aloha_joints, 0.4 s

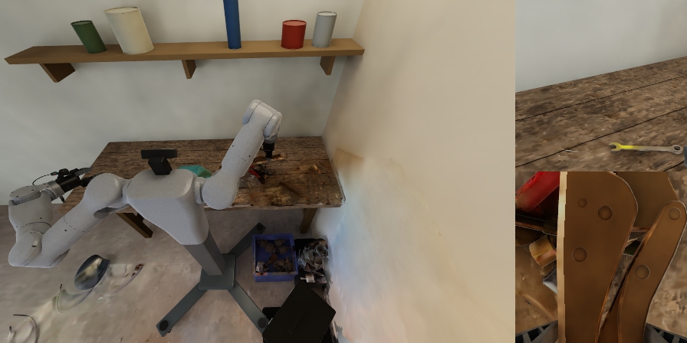R joints -126 58 81 -90 58 -7 47, 405 -395 132, 4 -1 -100, 100 -1 4, 38. L joints 156 -46 -160 -91 -59 4 -72, 248 505 215, 84 -47 -26, -48 -88 3, 83. Camera -399 -332 942, 65 0 -76, -1 -100 -2
[2.718, -0.810, -2.796, -1.582, -1.034, 0.067, -1.260, 1.00, -2.195, 1.012, 1.409, -1.577, 1.017, -0.117, 0.819, 0.46]

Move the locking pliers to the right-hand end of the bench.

[2.718, -0.810, -2.796, -1.582, -1.034, 0.067, -1.260, 1.00, -2.086, 0.852, 1.178, -1.536, 1.149, 0.075, 0.717, 0.00]
